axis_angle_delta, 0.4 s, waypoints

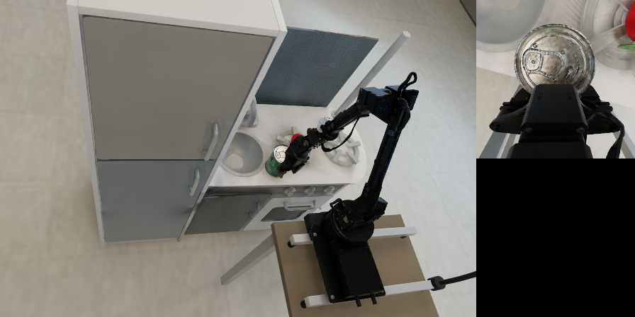R 214 37 57, -1 0 -100, 29 -96 0, 41. Camera -203 501 898, 45 -32 -83, -15 -95 28

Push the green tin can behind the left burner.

position: 0.8 0.5 0.0; rotation: 0.02 -0.27 -0.96 2.7; gripper: 4.0
